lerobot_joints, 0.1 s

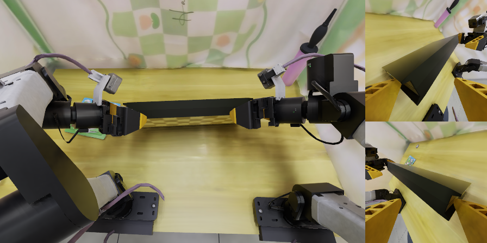R joints 6 55 37 -37 -45 -3, 215 -87 171, 32 75 -58, 52 -65 -55, 94. L joints 35 72 46 -81 57 66, 193 196 172, 35 -77 -53, -51 -64 58, 94. Camera -57 53 576, 51 3 -86, 4 -100 -1
{"right_j1.pos": 5.7, "right_j2.pos": 55.3, "right_j3.pos": 36.9, "right_j4.pos": -37.4, "right_j5.pos": -45.3, "right_j6.pos": -3.4, "right_grip.pos": 100, "left_j1.pos": 34.6, "left_j2.pos": 71.7, "left_j3.pos": 46.4, "left_j4.pos": -80.9, "left_j5.pos": 56.7, "left_j6.pos": 66.1, "left_grip.pos": 100}

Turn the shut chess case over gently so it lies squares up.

{"right_j1.pos": 8.6, "right_j2.pos": 59.4, "right_j3.pos": 45.4, "right_j4.pos": -45.2, "right_j5.pos": -52.9, "right_j6.pos": -0.5, "right_grip.pos": 100, "left_j1.pos": 30.3, "left_j2.pos": 75.0, "left_j3.pos": 54.6, "left_j4.pos": -87.0, "left_j5.pos": 63.3, "left_j6.pos": 64.3, "left_grip.pos": 100}
